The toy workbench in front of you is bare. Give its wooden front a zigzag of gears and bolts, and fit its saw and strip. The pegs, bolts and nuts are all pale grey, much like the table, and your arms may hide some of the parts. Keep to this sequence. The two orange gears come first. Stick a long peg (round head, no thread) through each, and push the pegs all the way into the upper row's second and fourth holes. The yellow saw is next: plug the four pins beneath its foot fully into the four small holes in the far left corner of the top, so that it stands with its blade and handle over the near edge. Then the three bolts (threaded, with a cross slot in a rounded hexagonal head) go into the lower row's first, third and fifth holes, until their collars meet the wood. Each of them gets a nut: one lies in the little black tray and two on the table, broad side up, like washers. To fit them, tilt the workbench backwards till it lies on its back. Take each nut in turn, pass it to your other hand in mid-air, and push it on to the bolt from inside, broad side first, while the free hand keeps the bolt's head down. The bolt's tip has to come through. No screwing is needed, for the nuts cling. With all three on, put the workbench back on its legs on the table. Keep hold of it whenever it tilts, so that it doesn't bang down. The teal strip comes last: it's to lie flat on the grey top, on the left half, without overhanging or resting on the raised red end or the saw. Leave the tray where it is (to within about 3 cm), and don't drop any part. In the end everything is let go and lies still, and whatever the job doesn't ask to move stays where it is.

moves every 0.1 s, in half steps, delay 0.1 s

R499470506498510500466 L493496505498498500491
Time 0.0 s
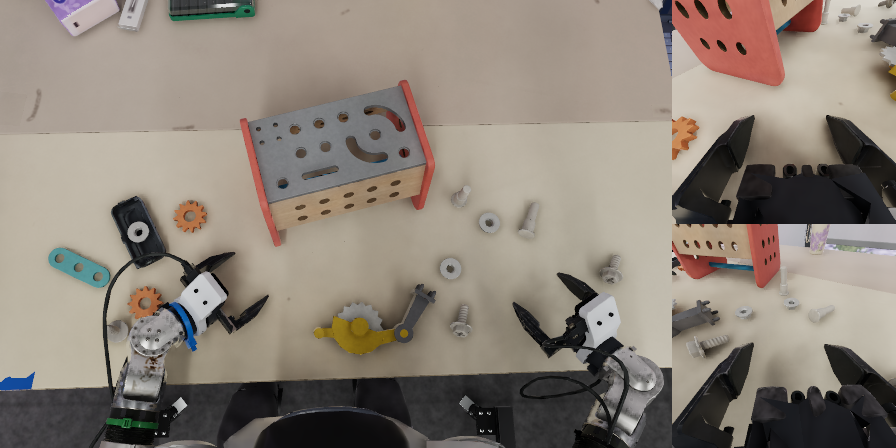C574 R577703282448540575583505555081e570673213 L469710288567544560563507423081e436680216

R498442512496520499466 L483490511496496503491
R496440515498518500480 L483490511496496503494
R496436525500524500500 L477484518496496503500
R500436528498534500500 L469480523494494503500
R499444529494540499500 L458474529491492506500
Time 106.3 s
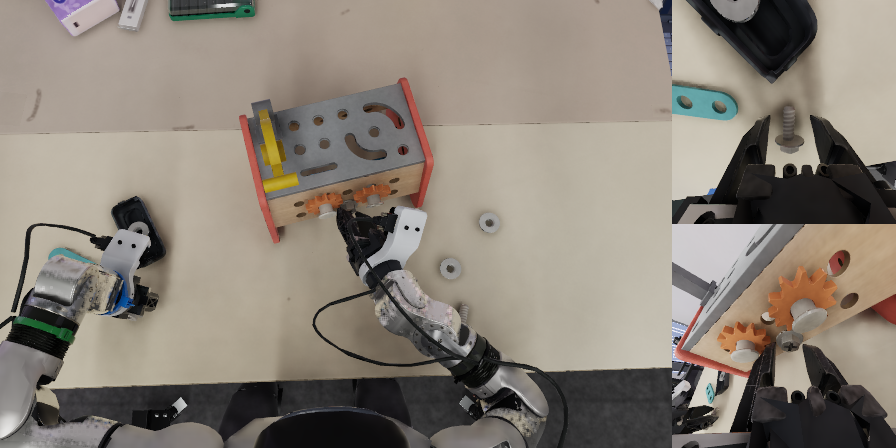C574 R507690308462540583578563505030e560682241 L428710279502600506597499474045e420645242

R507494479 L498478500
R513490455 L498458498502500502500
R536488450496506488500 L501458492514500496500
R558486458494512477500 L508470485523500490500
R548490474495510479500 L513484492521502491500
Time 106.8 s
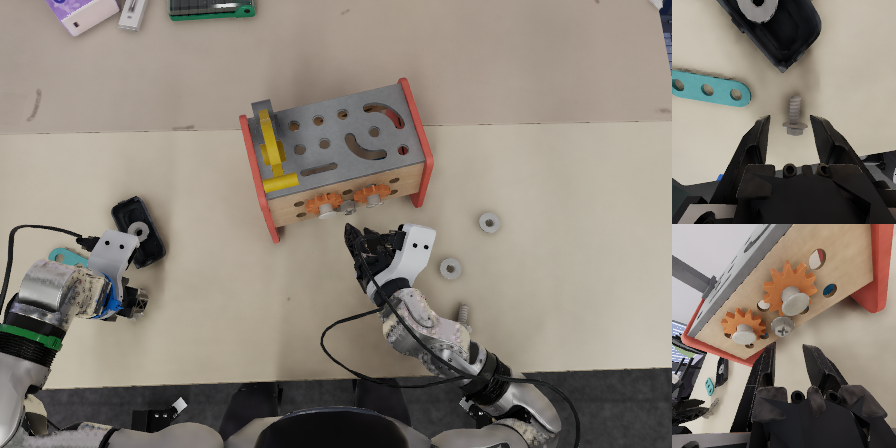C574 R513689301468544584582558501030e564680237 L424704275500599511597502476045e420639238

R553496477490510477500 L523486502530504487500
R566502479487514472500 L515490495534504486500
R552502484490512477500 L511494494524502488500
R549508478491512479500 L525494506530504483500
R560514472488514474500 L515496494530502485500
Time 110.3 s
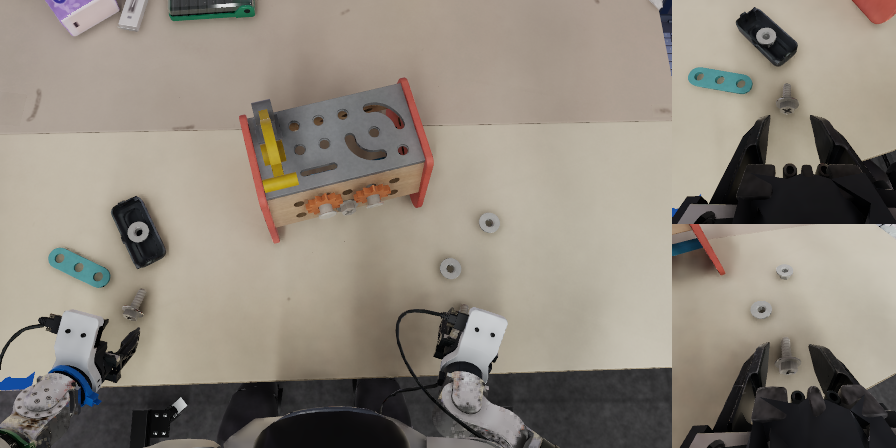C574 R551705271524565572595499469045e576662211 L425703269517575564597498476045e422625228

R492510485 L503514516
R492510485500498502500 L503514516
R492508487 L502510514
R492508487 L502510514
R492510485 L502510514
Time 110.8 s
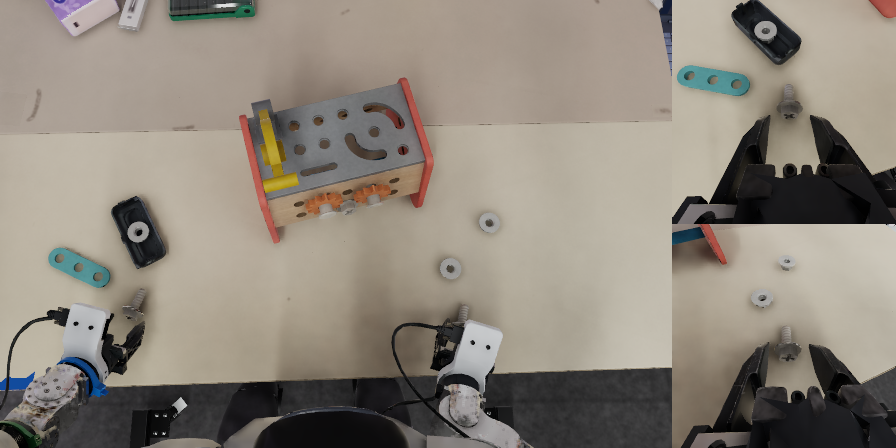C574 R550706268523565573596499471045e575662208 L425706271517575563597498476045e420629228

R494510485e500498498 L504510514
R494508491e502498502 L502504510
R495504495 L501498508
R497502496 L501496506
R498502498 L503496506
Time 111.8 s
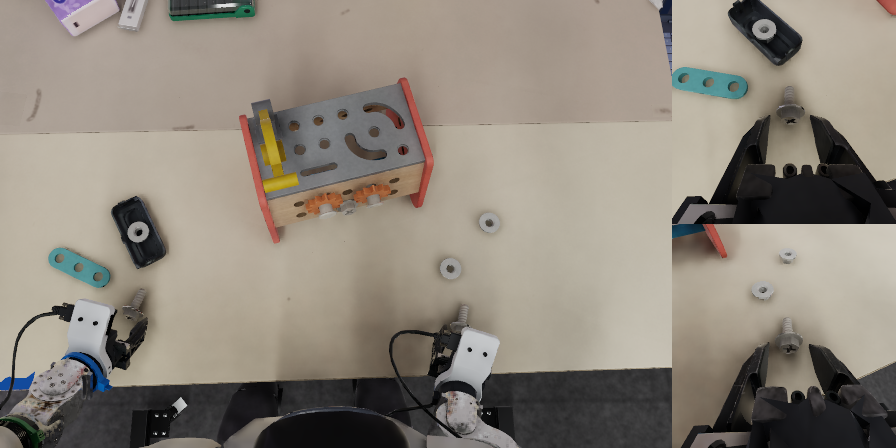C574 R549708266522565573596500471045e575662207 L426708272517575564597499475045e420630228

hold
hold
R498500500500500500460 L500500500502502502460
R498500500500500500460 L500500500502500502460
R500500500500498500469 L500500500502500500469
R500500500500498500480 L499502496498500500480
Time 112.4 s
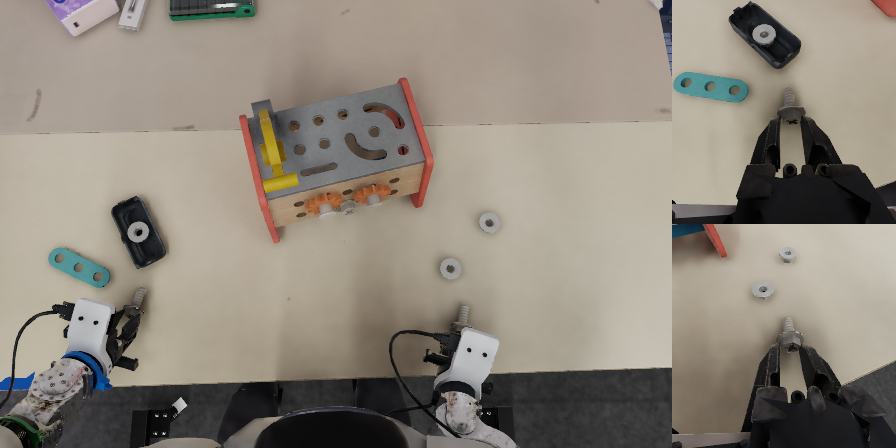C574 R549708266522565573596500470021e575662207 L426707273517574565597500475021e420630228

R500500500500498500480 L502502498498500498480
R500500502500500500480 L500502498498500500480
hold
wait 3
R503496504 L500484500
R504490510 L500466500
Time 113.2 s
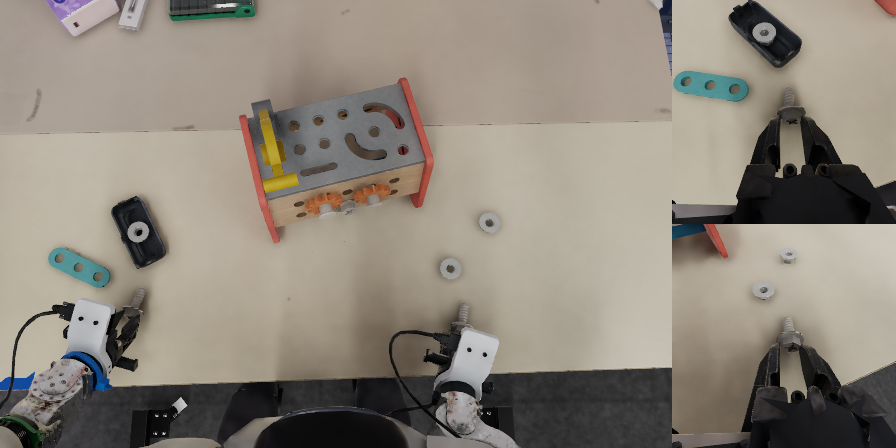C574 R549708267522565573596500471021e575661208 L425707272517575564597501474021e420629228

R506478525 L532464507505490491490
R510470537502498500490 L563472516509482482490
R512472535 L568482518509482482490
R511480533502492502490 L568490518510480484490
R512488539505484503490 L574496520512478484490
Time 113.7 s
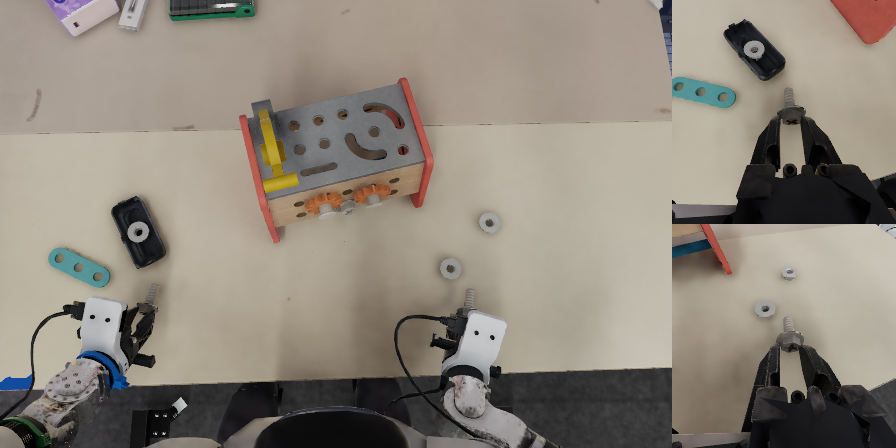C574 R551703272521564574596500473021e578658213 L434702274516572567598494482021e421627228

R515490542507480503490 L580500522511478482490
R517496540509480503490 L583498523513480482490
R514496536511480504490 L582498521513480482490
R514498534511482502490 L580496520511482482490
R512498537511480502490 L578494522512482484490
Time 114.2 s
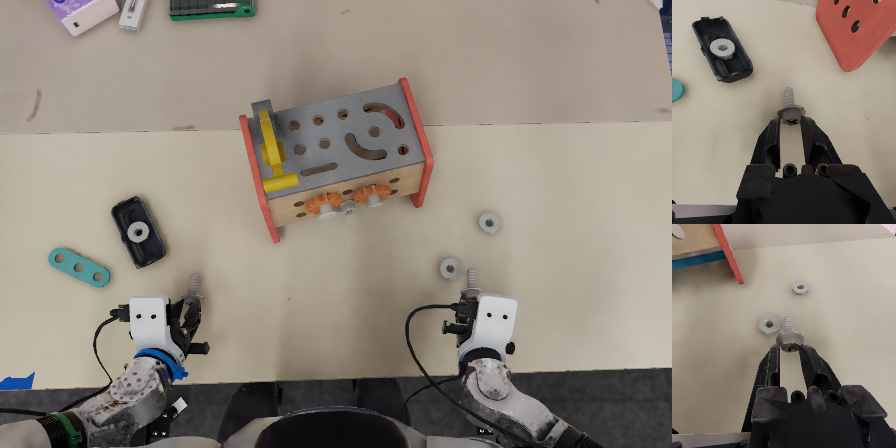C574 R553703279507562578599503489021e580651217 L450704278513566574598482499021e418640228

R510496537511480502490 L580494522513480482490
R510496537511480502490 L580494520513482482490
R496488541511480504490 L575490522513480482490
R487482545509478505490 L577486524513478482490
R482482541507480505490 L566486522512480484490
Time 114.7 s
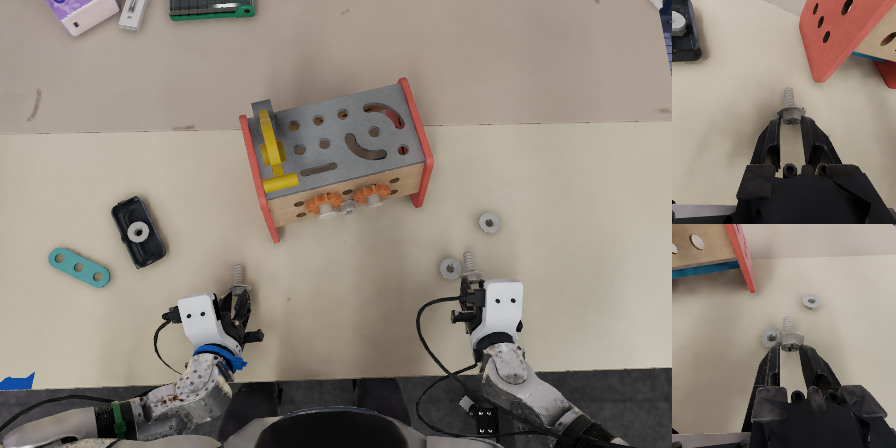C574 R552702287489556582599507508021e581650220 L470705282510559580593466514021e423664231

R470480537503484504490 L562478522509482482490
R453472538501486506490 L563472524508480476490
R454476528499490504490 L556470521508484476490
R451476522495494505490 L546462523506486475490
R445472521495496507490 L544450523503488471490
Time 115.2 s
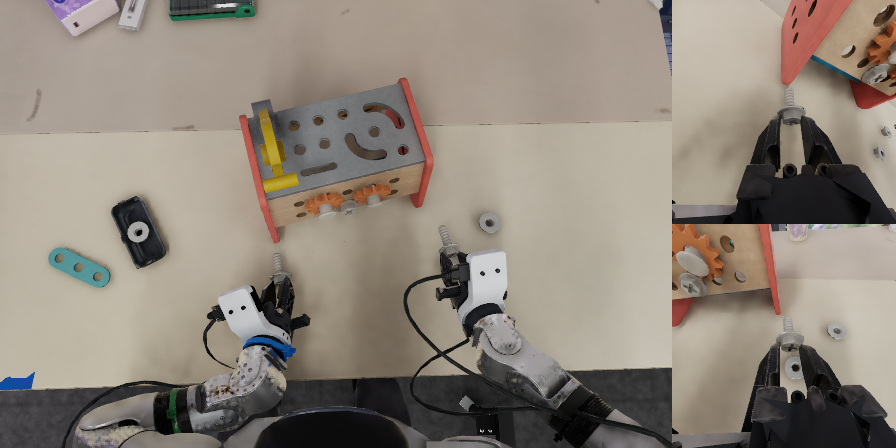C574 R542696295478554581598511519021e581652227 L483702286508555583585452524021e435679234

R448474518495498507490 L542452520501490471490
R456480513493498505490 L535454515500492472490e538524508
R461484512492498503490 L530454513500494474490e535520504
R464482514 L529454514500494474490
R472486513 L524460510501496480490
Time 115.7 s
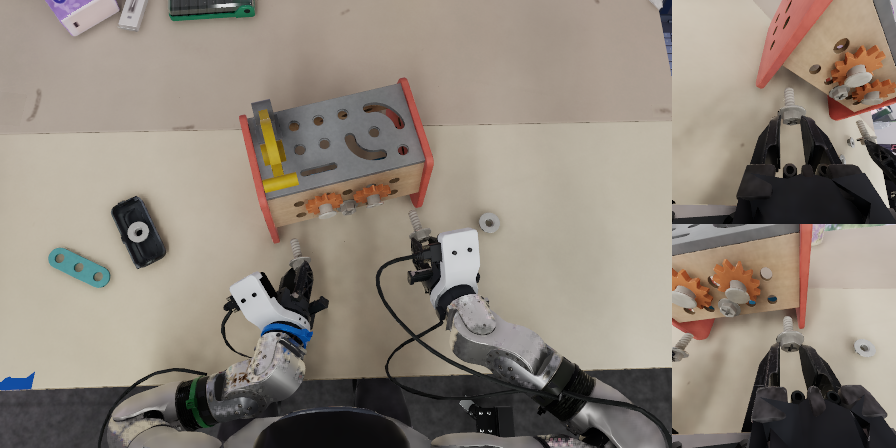C574 R531690299473555579596516522021e579657234 L490694290512554583573439530021e442683237

R482488511498500502490 L519466507501498482490
R488492514 L516472510502498486490
R493494517 L512476512500500486490
R493494521 L510478515500500488490
R495494521 L508482515500500488490e516508499
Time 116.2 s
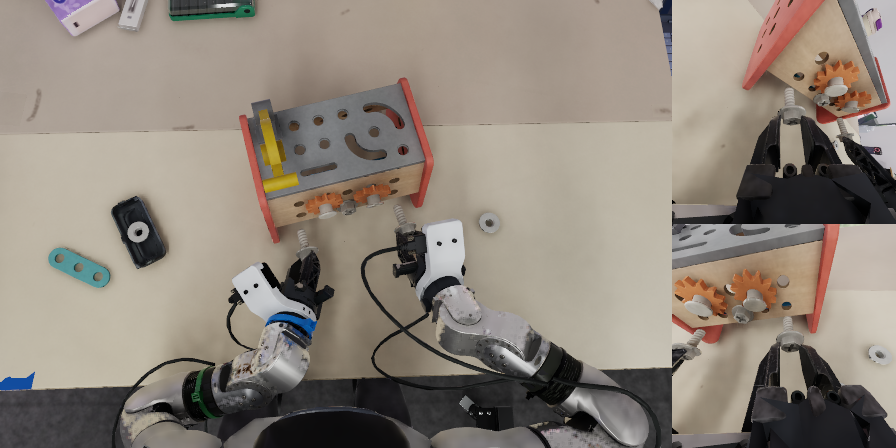C574 R527689300471556578596517523021e578660239 L492690292515554583569434531021e445684240

R495494521 L509484517502498488490e518510497
R498494523 L509482517502498489490
R501492518 L508484513503500491490
R502492512 L507486505503500493490
R504492510 L508488501503500493490
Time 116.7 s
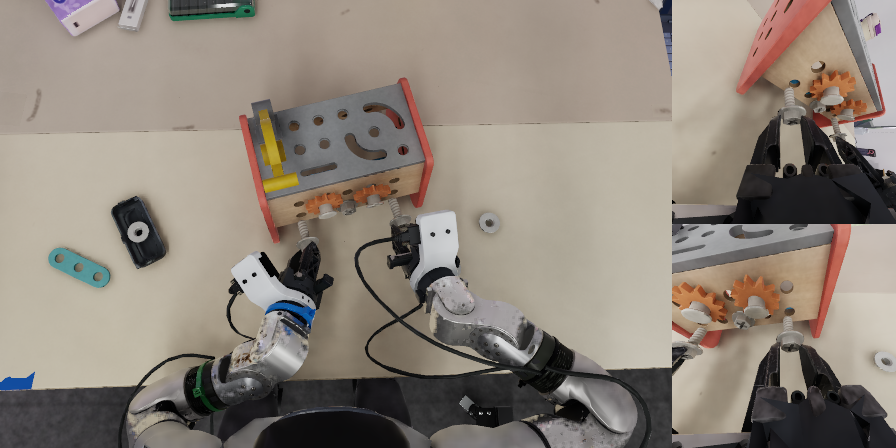C574 R526690302472557577596517523021e576662241 L492690295515554583566432532021e446685240

R504490510 L508486501503500493490
R502490510 L506486501503500495490
R504490510 L506488501503500495490
R503492508 L504488501
R503494506 L502490502
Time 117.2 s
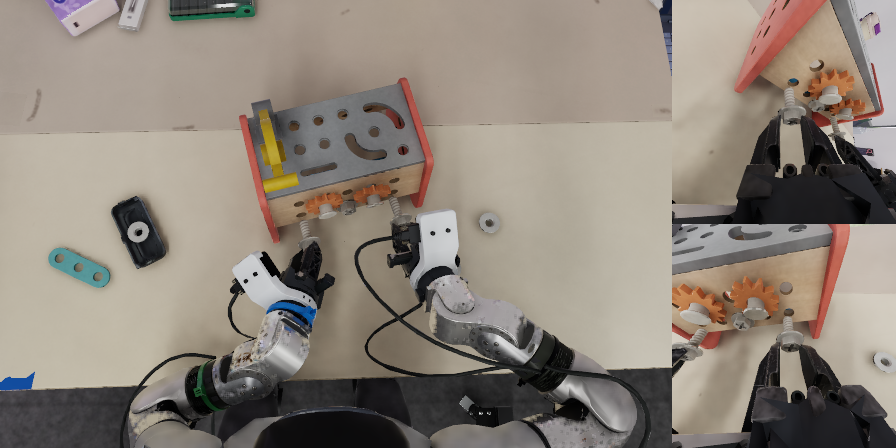C574 R526689303472556578596517522021e576662242 L493689295516554583565431532021e446685240

R503494504 L502492500
R500496502
hold
hold
hold
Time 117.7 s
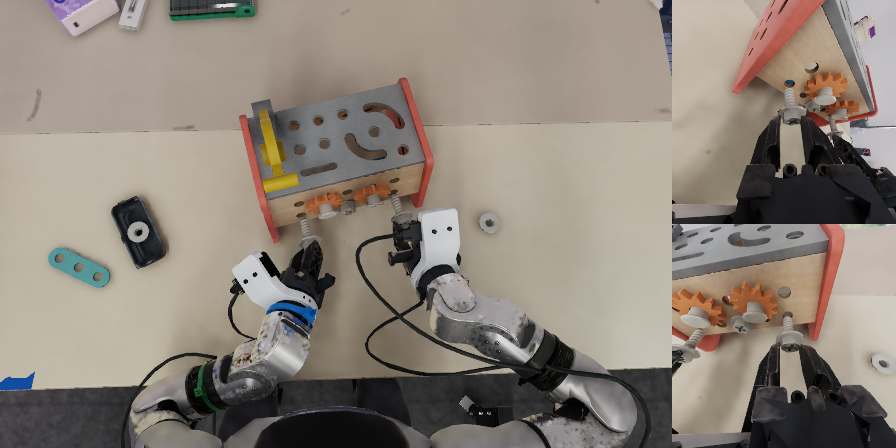C574 R526689304472556578596517522021e576662242 L493688295516553583565431531021e446685240

hold
R498500502498502498490 L500500502502502500490
R497500505496506499490 L498502502506502501490
R496502503494504499490 L498502502508504501490
R498508500493504497490 L494504503509502503490
R500508502 L494506503507502505490
R500508502 L494506503507502505490
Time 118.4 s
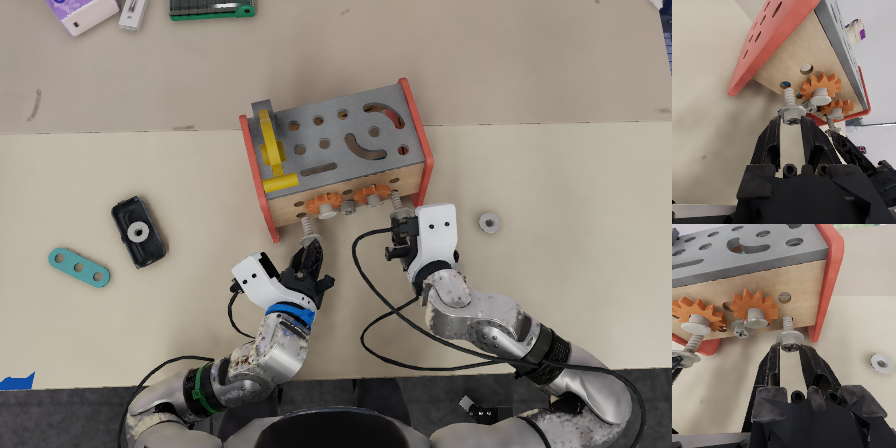C574 R525688305475557578597516519020e575662244 L493687296519548586565428526021e445685239

R500506502 L494508503
R498504502 L495508505
R498504502 L497508505
R498506502 L495508505e503504491
R498506502 L495508507e503504491
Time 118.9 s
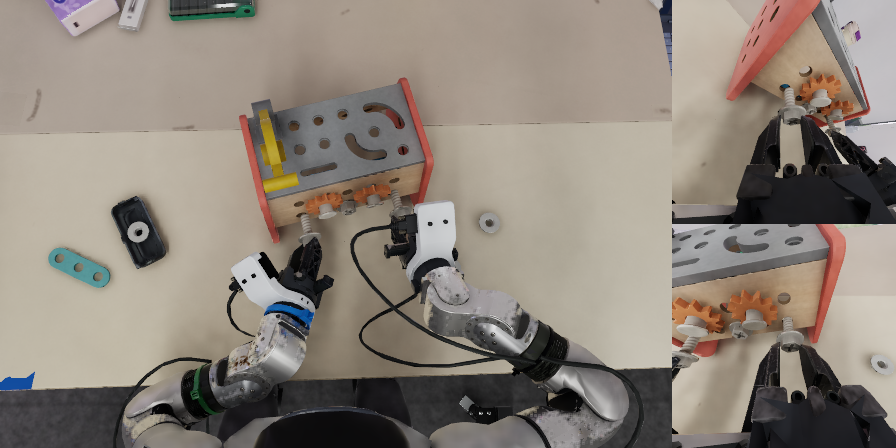C574 R525688305476558578597516518020e575662245 L493687296518546587566429524021e445684239

R498504502 L495508507
R498504502 L499508506
R498504502e494512499 L499508504
R498504502e496512499 L498508502
L500506502
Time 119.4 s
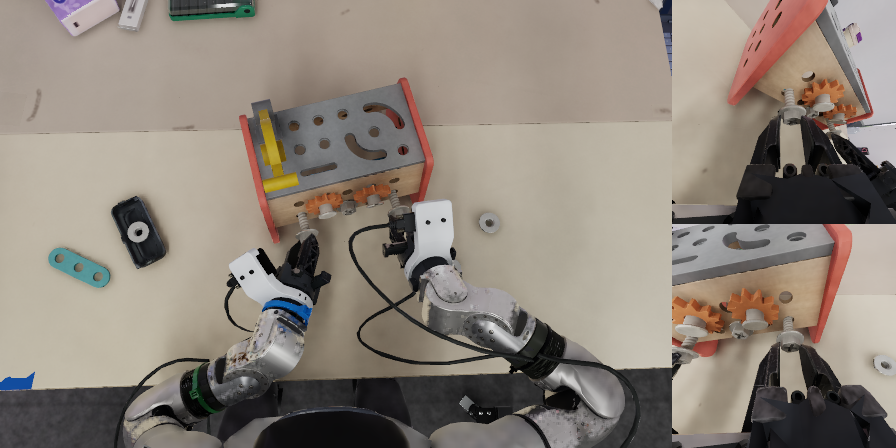C574 R525689306475558577597517518020e574663245 L492688298518546587566429524021e445685238

R505500503 L500506500
L500506500
L500506500
L500504500
hold
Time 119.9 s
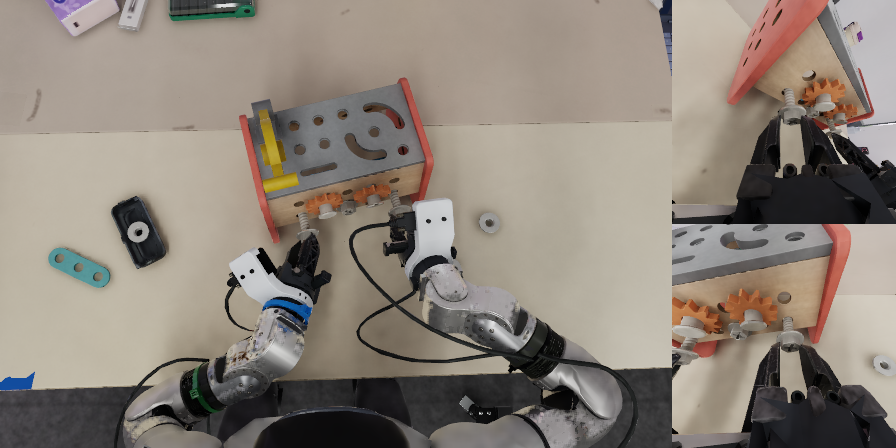C574 R525689306476558577597516518020e574664245 L492688298518546587566429524021e445685238

hold
hold
R497502505502500502490 L499502506
R496502511 L496504511502498502490
R495504519 L493504519
R496504523 L492504524
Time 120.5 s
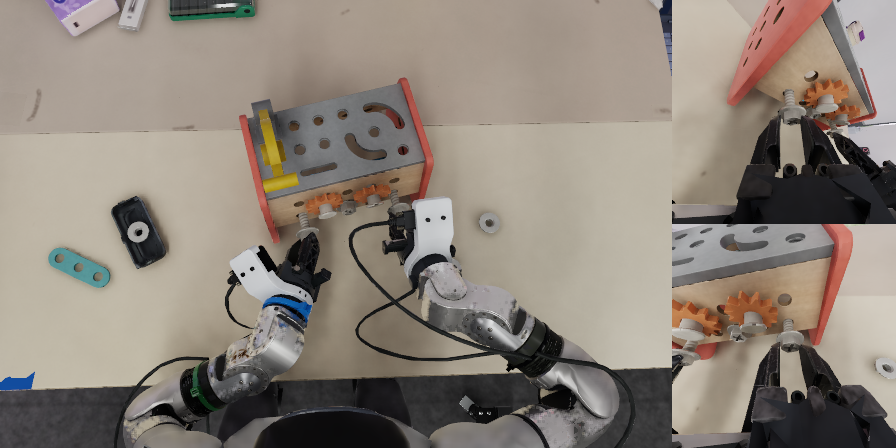C574 R525689307476557578597517518020e573665245 L492689299518547587567430524021e445684239

R493506521 L494502523
R496506511 L494504513
R495504509 L494502511
R496504511 L492502513
R494502515 L493502517
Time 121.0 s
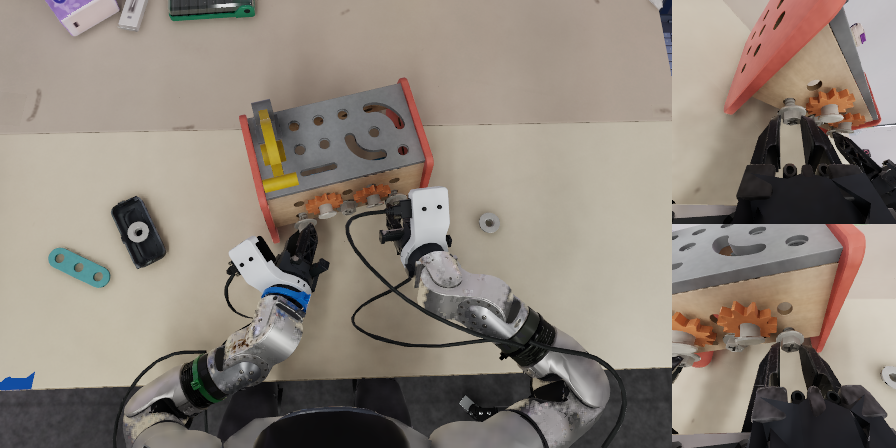C574 R524690311476557578597517518020e571666248 L491690303518546587567429524021e445684240

R496502515 L492502515
R496502513 L494500513
R497502507e492510503 L495500509
Re496508499 L497500505
L496498503
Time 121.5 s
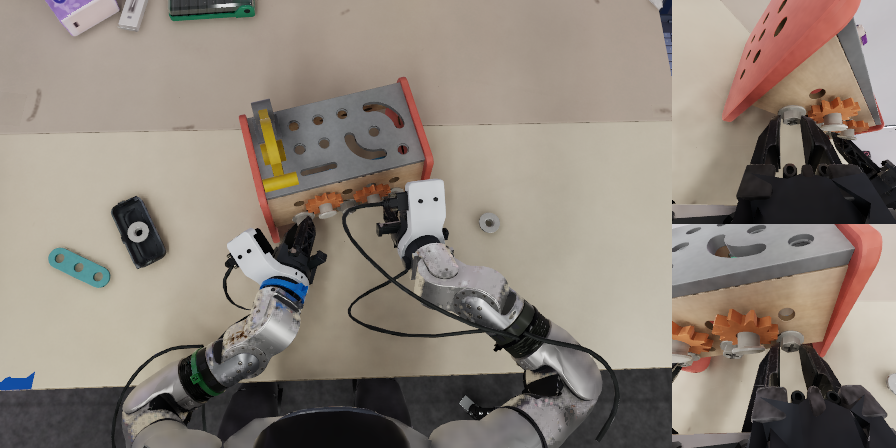C574 R523691313475558578597517518020e570667250 L491690305518546587566429524021e444683241

L496498503
L496498503
hold
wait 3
R500498502502496500490
R501498504502492502490
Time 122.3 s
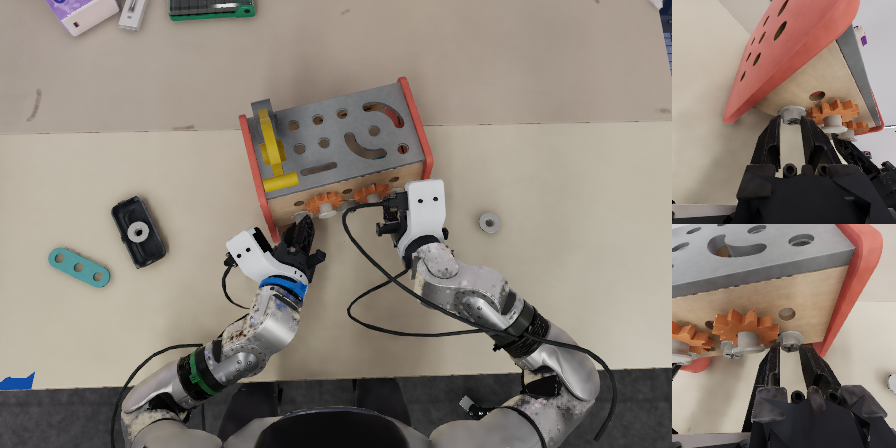C574 R523691313475558578597516519020e570667250 L490690305517546587567429524021e444683241

R501498506502490502490
R501500506500490502490
hold
hold
hold
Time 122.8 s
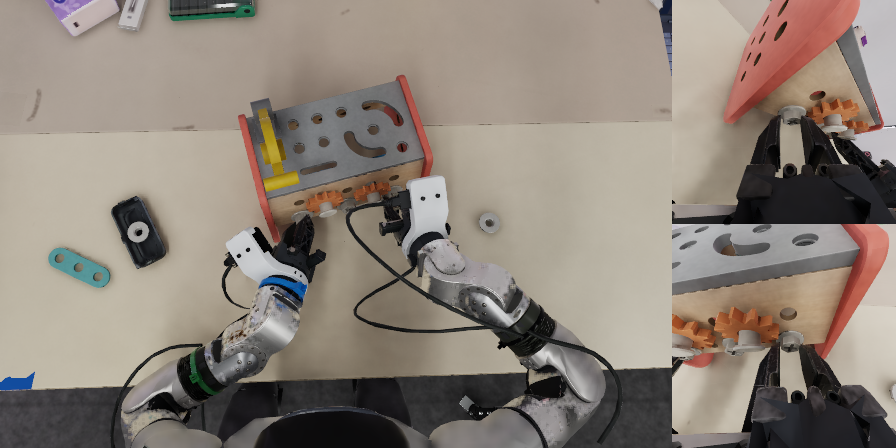C574 R523691314470557576595517525020e571666249 L490690305517546587567429524021e444683241

hold
R502498500500500500514 L500500500500500500514
R502498500500500500511 L500500500500500500511
R502498500500500500508 L500500500500500500508
hold
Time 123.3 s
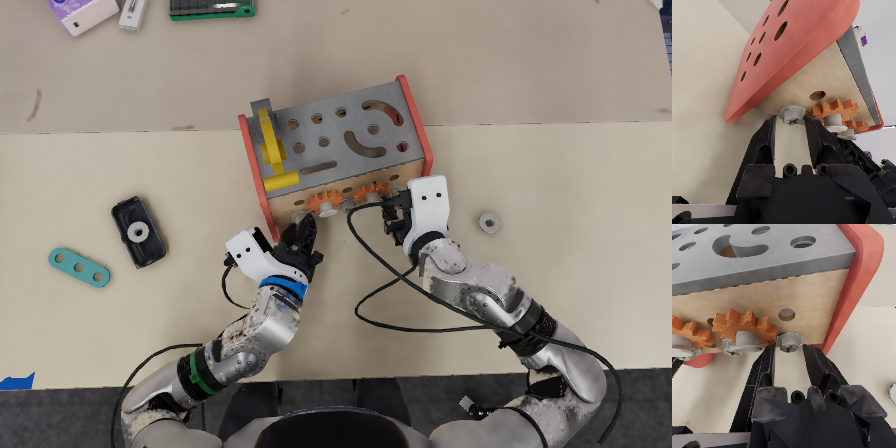C574 R523691314470557577595517525030e571666249 L490690305517546587567429524031e444683242

hold
hold
hold
hold
R501500492 L507496479
R503498483 L513494455
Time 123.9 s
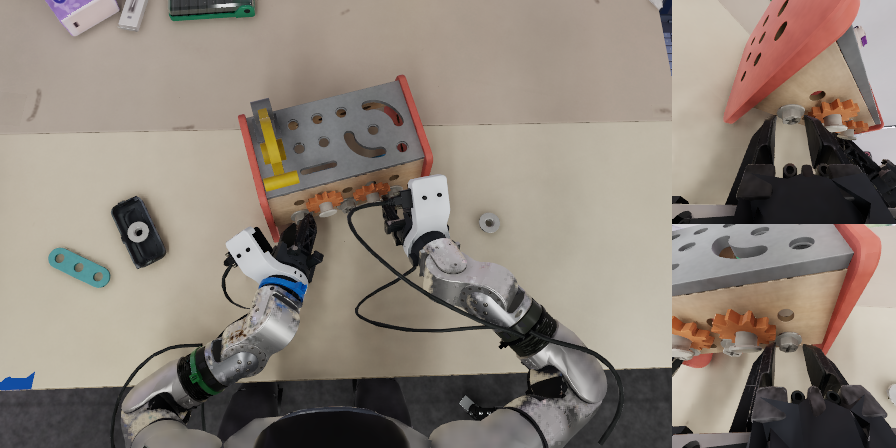C574 R523691314470557577595517525030e571665249 L490690305517546587567430525031e444683241

R507496470 L496488450504500512500
R508492462 L477486457508498525500
R513500468508502501500 L459490474510496537500
R519510477514502500500 L453496483508496539500
R525516494524502496500 L454502489509496541500
